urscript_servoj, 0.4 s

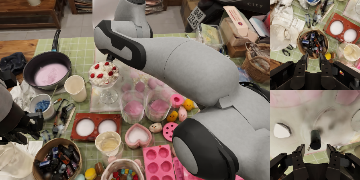R joints 22 67 2 -47 16 127 81, 769 65 88, 12 32 -94, -93 37 0, 48. L joints 5 -31 -13 -154 -8 123 -68, 363 256 262, 0 0 -100, 36 -93 0, 24. Camera 186 0 721, 54 -4 -84, -7 -100 0
servoj([0.3766, 1.1773, 0.0284, -0.8124, 0.2812, 2.2149, 1.4097]) # right
rq_move(110) # right
servoj([0.0901, -0.5384, -0.2234, -2.6840, -0.1336, 2.1537, -1.1816]) # left
rq_move(184) # left

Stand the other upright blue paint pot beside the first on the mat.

servoj([0.2995, 0.9546, 0.0575, -1.1338, 0.3230, 2.2908, 1.2615]) # right
